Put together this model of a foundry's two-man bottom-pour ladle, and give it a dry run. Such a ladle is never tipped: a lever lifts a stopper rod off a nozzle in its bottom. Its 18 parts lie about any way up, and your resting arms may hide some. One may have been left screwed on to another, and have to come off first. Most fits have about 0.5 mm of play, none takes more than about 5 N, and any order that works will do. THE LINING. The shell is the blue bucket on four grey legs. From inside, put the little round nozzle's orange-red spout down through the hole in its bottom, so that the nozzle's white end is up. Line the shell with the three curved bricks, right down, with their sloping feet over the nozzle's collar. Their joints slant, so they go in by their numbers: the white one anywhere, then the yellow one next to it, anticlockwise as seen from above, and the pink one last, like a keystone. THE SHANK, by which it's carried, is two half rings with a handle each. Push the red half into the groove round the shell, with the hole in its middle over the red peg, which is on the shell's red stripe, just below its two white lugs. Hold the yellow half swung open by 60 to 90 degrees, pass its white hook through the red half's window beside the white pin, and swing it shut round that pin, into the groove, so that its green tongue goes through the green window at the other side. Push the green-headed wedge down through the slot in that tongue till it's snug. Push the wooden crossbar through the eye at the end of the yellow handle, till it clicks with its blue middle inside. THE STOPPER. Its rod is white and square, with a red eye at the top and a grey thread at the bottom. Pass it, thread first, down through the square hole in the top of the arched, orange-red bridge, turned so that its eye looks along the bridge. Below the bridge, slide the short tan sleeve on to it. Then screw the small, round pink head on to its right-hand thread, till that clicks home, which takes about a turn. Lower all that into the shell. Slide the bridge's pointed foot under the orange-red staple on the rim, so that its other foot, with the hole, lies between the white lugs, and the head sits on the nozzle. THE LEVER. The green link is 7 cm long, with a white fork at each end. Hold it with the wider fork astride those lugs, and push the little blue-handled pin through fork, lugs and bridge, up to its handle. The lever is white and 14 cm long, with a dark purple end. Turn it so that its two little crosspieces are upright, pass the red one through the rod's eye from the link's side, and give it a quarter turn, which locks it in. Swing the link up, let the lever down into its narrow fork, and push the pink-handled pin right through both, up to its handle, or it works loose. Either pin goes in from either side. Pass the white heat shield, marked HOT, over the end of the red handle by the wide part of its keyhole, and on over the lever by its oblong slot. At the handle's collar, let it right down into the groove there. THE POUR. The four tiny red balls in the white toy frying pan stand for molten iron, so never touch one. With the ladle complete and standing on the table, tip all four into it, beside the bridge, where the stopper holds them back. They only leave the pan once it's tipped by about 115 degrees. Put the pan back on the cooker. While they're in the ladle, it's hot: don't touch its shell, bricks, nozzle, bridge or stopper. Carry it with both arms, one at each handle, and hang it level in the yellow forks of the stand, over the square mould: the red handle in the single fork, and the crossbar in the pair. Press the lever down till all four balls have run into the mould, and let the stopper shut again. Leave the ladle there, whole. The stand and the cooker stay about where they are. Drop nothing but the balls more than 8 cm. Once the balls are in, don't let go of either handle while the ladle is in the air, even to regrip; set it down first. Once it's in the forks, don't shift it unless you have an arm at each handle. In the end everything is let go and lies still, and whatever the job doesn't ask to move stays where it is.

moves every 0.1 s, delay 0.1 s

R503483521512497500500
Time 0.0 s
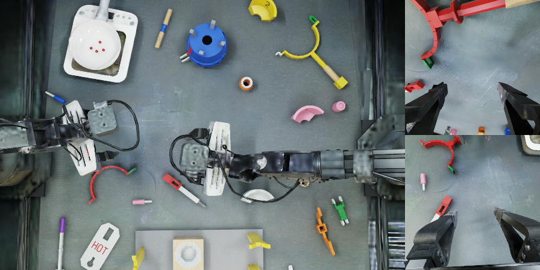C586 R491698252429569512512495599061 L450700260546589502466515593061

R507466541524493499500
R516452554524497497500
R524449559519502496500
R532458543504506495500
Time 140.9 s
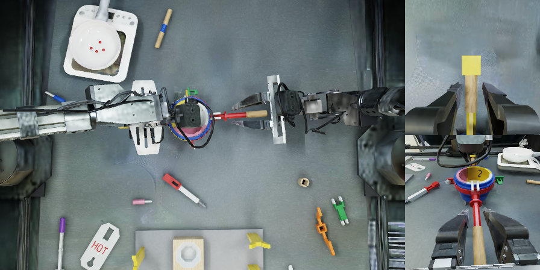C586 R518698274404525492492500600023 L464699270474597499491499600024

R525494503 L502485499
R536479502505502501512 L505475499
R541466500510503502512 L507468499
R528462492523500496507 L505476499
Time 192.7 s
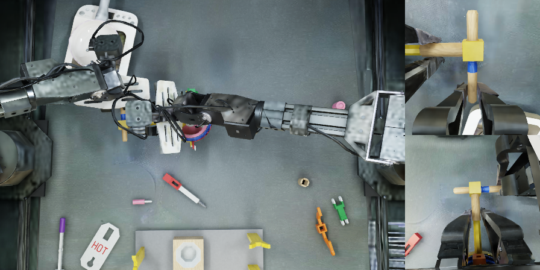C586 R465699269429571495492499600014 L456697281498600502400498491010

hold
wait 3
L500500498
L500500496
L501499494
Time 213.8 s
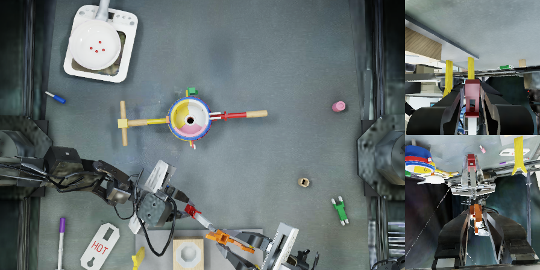C586 R509660214420547536458498409018 L496691222579550464542500591016

R498507502
R499504502
R500502501
hold
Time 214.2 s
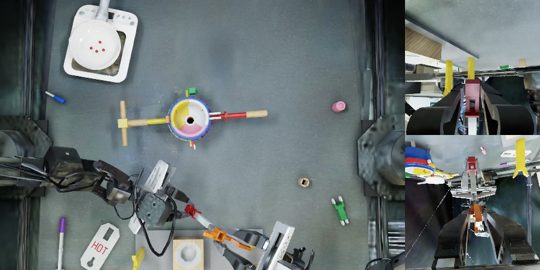C586 R508662215419547536458499409018 L496691222579550464542500591016

hold
R501502501
hold
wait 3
R499502501500499499508
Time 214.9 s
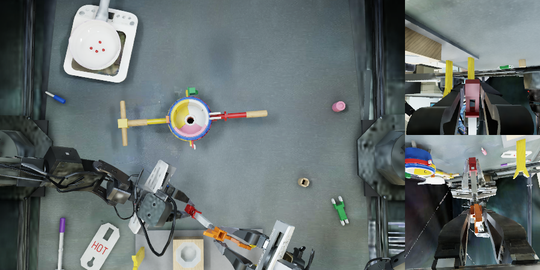C586 R508663215420547537458499409018 L496691222579550464542500591016

R498505502500499498500
R497506502
R497507501
R497507501
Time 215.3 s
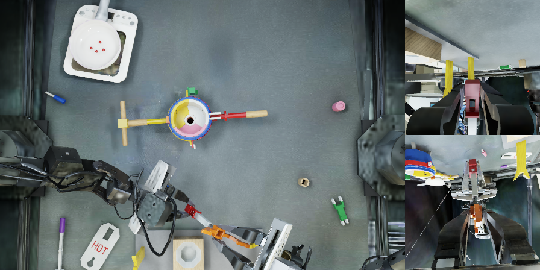C586 R507664215420548536459499409019 L496691222579550464542500591017

R497506502
R497506502501499499500
R497506501
R497507502
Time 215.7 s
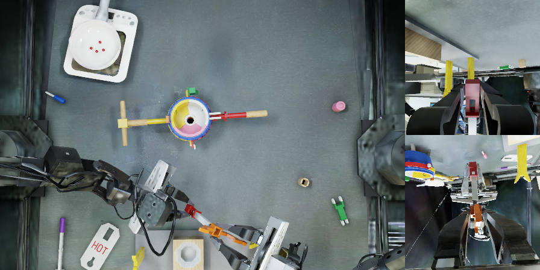C586 R506666216420548536459500409019 L496691222579550464542500591017

R497507502
R497507501499501500500
R497507501
R496508501
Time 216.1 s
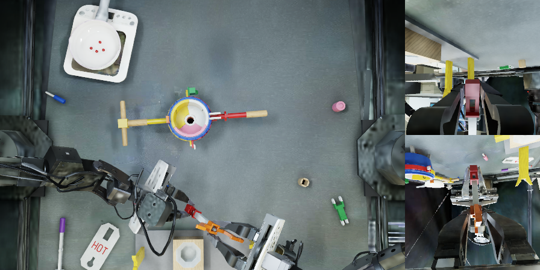C586 R505669217420548536459500409019 L496691222579550464542500591017

R498505500
R498506501
R497507501
R497507501
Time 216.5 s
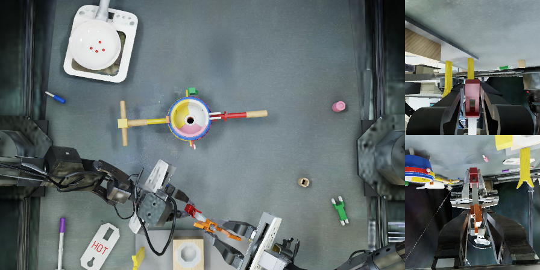C586 R504670217420548536459500409019 L496692222579550464542500591017

R497507501
R497507501
R498506500
R500500500
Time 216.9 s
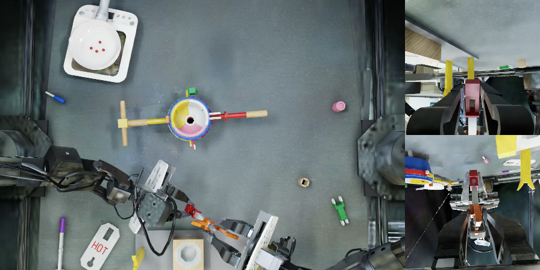C586 R503672217420548536459500409019 L496691222579550464542500591017

R500500500
R500500500
R501500500
R501498500
hold
R500491500 L500492500
R500484500 L500485500
R500478503 L501479504
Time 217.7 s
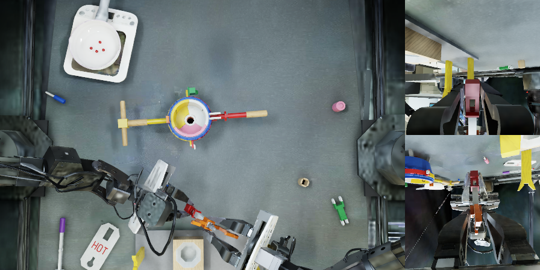C586 R503671218421549537459501409019 L495691222578551464541501591017

R501475506 L502477507
R501477510 L503478511
R501479512 L502480513
R501479513 L503480515
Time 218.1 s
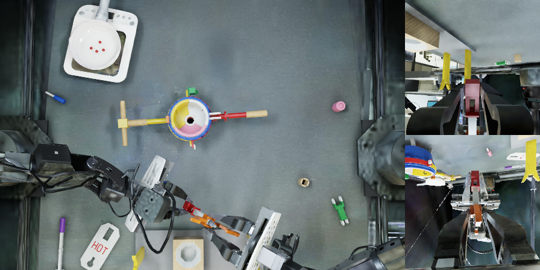C586 R503664221421549537459501409019 L495684225578551464540502592017

R501480513 L503481515
R501480514 L503481515
R501480514 L503482516
R501486510 L503487511
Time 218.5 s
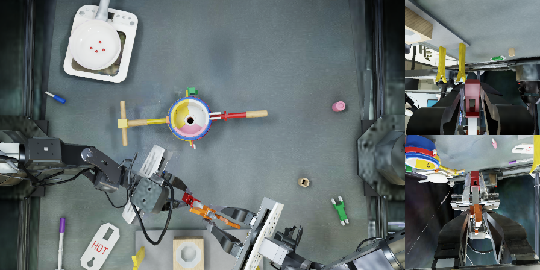C586 R503659226421549537458501409019 L495678230579551464541501591016

R501492504 L503492506
R501495500 L503496502
R501496499 L503496501
R501496499 L503497500
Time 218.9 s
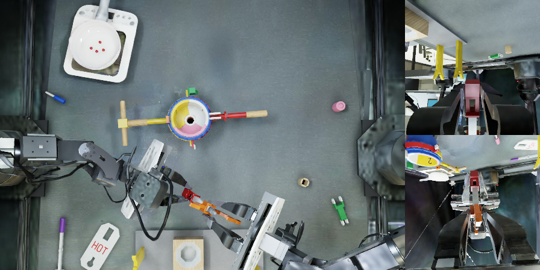C586 R503658228421549537458500409019 L495677232579551464541500591016

R501496499 L503496500
R501496499 L503497500
R501498499 L502498500
hold
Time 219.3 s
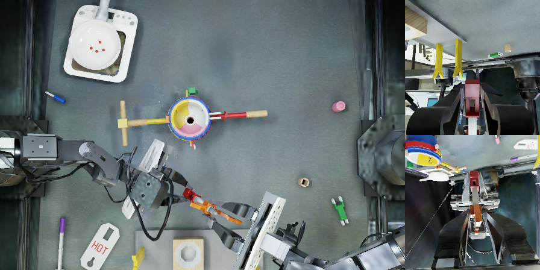C586 R503657228421549536458500409019 L496676232579550464541500591016

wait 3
R498502501
R497504501
R497506501
R495508501
R495510503501499500500
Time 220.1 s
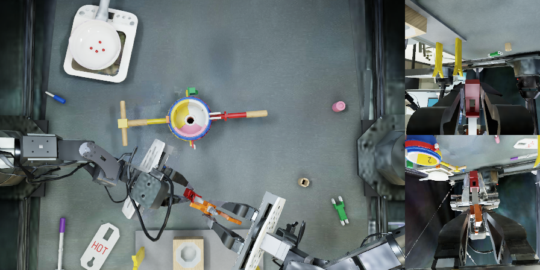C586 R503657228420549536458500409019 L496676232579550464541500591016

R495510503
R495512503
R494512503
R495510503
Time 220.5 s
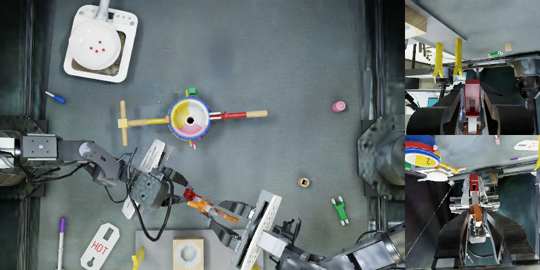C586 R501660228420548536459500409019 L496676232579550464541500591016

R495510503
R495511503
R495511503
R494510503
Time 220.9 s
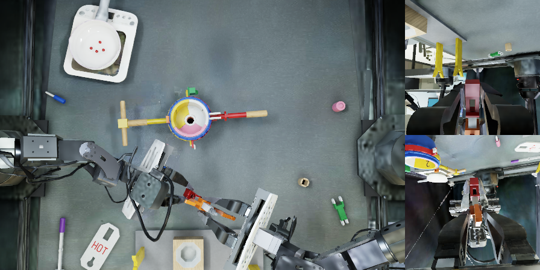C586 R500662229420548536459500409019 L496676232579550464542500591016

R494510503500499499500
R500500500500500500500
R500500500
hold
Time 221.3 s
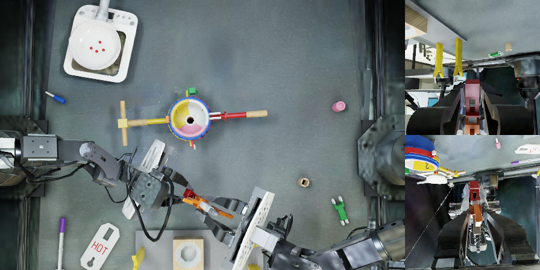C586 R500663229420549536459500409019 L496676232579550464541500591016

hold
hold
R499500499500499500518
R499500499500499500518
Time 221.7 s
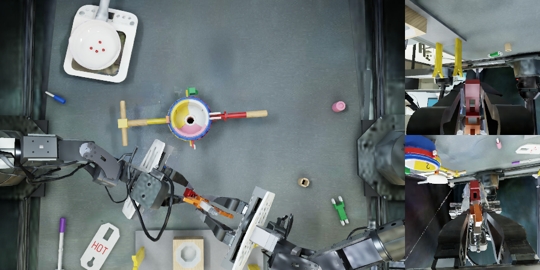C586 R500663229420549536459500409022 L496676232579550464541500591016

R500500500500500500512
hold
hold
hold
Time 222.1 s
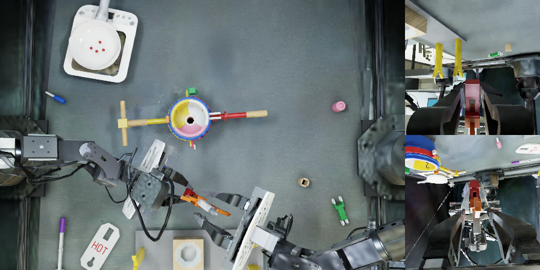C586 R500663229420548536459501409036 L496676232579550464541500591016

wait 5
R509495495
R519489490
R528483486
R532482484
R535478488499500500508
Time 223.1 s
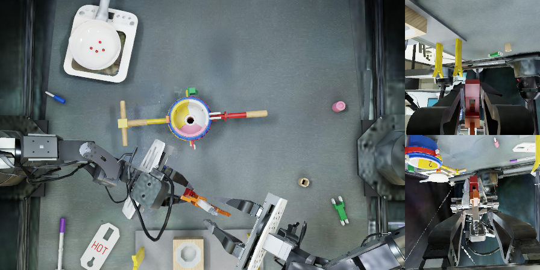C586 R507658225420548536459499409036 L496676232579550464541500591016

R537475492498502501508
R539479512488513502505 L478489504
R541485530479523502500 L458478508499501499490
R539502540474532501500 L441479512500501500490
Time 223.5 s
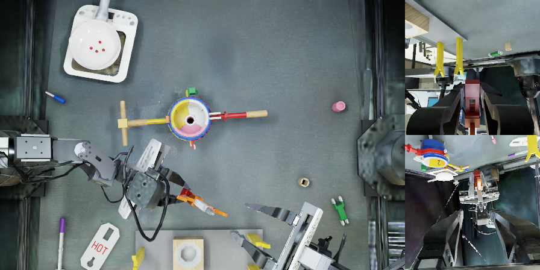C586 R520649227423551539448486416044 L490671233580549464541500591016

R535517541472535499500 L434488512502500501490
R532529535473537497500 L455499508503500502490
R531533531474538496500 L478505503502501502490
R531536524475539495500 L493509501
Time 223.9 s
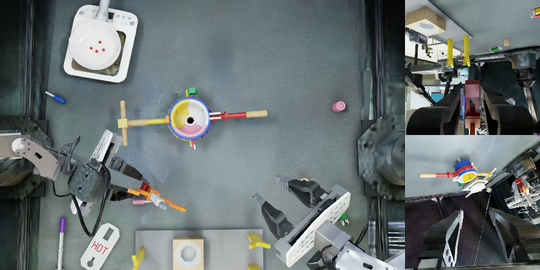C586 R530654239441565548421466449044 L475666235580548464541499591016

R530536520476540496500 L497509501
R530536514478541495500 L498508500
R529536510479541495500 L498508500
R528535505481542495500 L499506500
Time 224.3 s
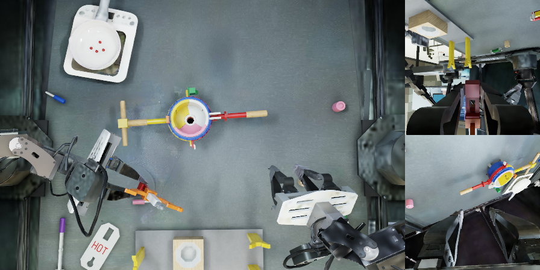C586 R542667247472583548408463510044 L474667235579549464542499591016

R526532501482543495500 L499505500
R526530497483544493500 L500503500
R523528494484544493500
R520526491486544493500
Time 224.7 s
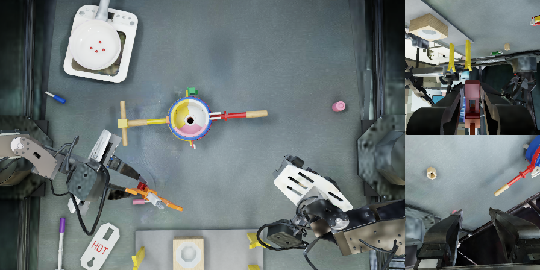C586 R551677248497592539422473557044 L474668235579550464542500591016

R517525488487544492500
R514524486488544491500
R512523484489545490500
R507523483491545488500
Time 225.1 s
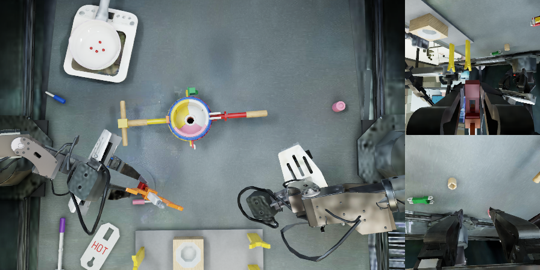C586 R558686244525595517468491594044 L474668235579550464541500591016

R504523482492545487500
R499532484493542484500
R495541485495539482500
R495530490496525488500
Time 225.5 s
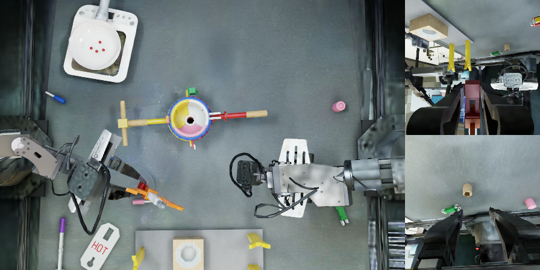C586 R559697239545589493519498598044 L474668235579550464541500591016

R496514494498512495500
R498503496499504499500
R498501498
R498501498
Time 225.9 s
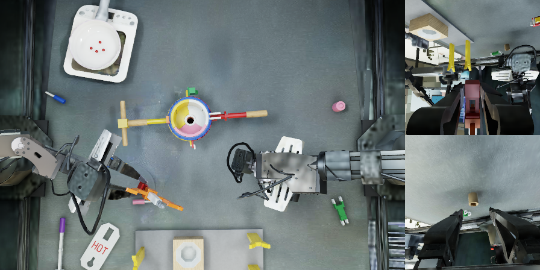C586 R559701238548587488528498596044 L474668235579550464541500591016

R498501498
hold
hold
hold
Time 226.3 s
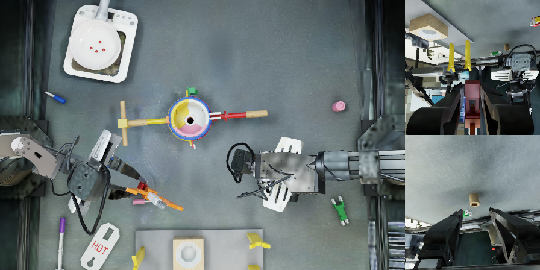C586 R558701237548587487529499596044 L474668235579550464541500591016

hold
R505507499
R509515497
R513519497
R515519496
